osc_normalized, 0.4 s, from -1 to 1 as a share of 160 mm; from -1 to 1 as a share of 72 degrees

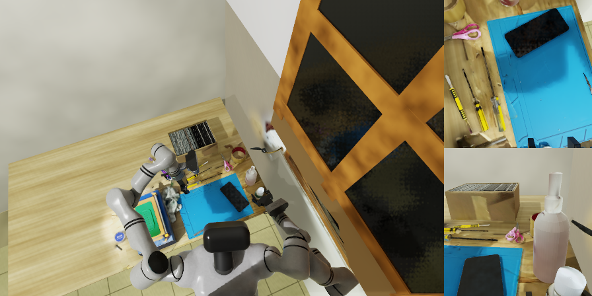R 340 -208 47, 81 36 -46, 41 -91 0, 63. L 360 145 182, -4 -15 -99, -99 -9 5, 45. Camera -86 3 1334, 48 -3 -88, -8 -100 -1

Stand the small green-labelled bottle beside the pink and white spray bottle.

[-0.220, -0.098, 0.149, 0.000, 0.000, 0.000, -0.99, 0.000, 0.000, 0.000, 0.000, 0.000, 0.000, -0.42]
